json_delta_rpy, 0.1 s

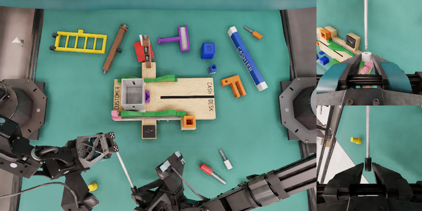R -238 66 63, 6 78 -62, 43 -58 -69, 14. L -117 141 103, 13 -45 -88, -28 84 -47, 20. Camera -130 10 673, 22 0 -98, 0 -100 0

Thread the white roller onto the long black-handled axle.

{"right": {"grip": 0.00}, "left": {"position": {"x": -1.7, "y": -1.0, "z": -0.3}, "grip": 0.00}}
